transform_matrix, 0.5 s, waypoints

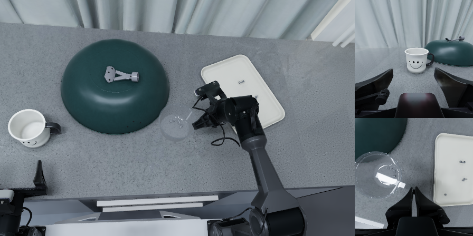R 333 -236 98, 32 4 -95, 44 -89 11, 4. L 184 300 69, 99 3 -12, 3 -100 -2, 100. Camera -4 4 847, 40 -17 -90, -4 -99 16
right matrix: 0.838 0.442 0.321 0.333 0.453 -0.891 0.044 -0.236 0.306 0.108 -0.946 0.098; gripper: 0.004
left matrix: 0.116 0.032 0.993 0.184 -0.014 -0.999 0.034 0.300 0.993 -0.018 -0.115 0.069; gripper: 0.100

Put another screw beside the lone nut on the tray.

right matrix: 0.907 -0.157 0.390 0.367 -0.130 -0.987 -0.095 -0.382 0.399 0.035 -0.916 0.095; gripper: 0.000
